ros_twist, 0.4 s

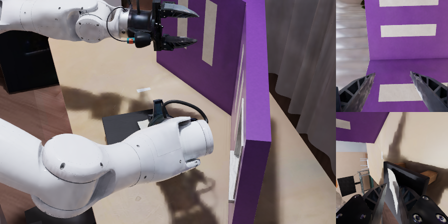R 464 -43 95, -4 83 -55, -3 -55 -83, 20. L 614 65 289, 88 -47 0, 0 0 -100, 69. Camera 196 -908 1033, 24 67 -70, 94 -34 1

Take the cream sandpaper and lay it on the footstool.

right_twist: {linear: {x: -0.010, y: -0.070, z: 0.000}, angular: {x: 0.17, y: -0.03, z: -0.16}}
right_gripper: {position: 0.020}
left_twist: {linear: {x: 0.000, y: 0.000, z: 0.000}, angular: {x: 0.00, y: 0.00, z: 0.00}}
left_gripper: {position: 0.070}
